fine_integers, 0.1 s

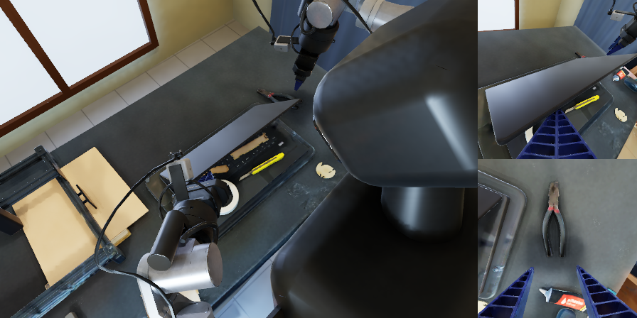R 411 -443 113, 17 5 -98, 32 -95 1, 61. L 347 11 200, 55 -70 -46, -63 -70 32, 0. Camera 71 207 845, 34 -37 -87, -73 -68 0
41086,-44327,11280,-30633,-5106,-2739,6086,34667,1134,19989,21755,-5970,10984,0

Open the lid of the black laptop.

41086,-44327,11280,-30618,-5104,-2735,6203,38891,778,23700,21944,-6367,11112,54
